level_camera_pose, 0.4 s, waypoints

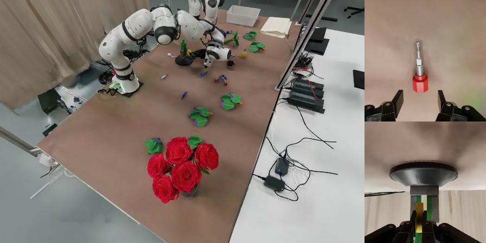R 52 772 1274, -73 32 61, -63 2 -77, 12. L 230 789 1573, 6 92 39, -98 -1 18, 56. Camera 866, -2 80 60, 100 3 0
R513693569427532561437502423012 L557697643506592539402499518056

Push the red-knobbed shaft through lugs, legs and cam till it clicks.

R512693569427533559437500422000 L559699644506592539401500516056
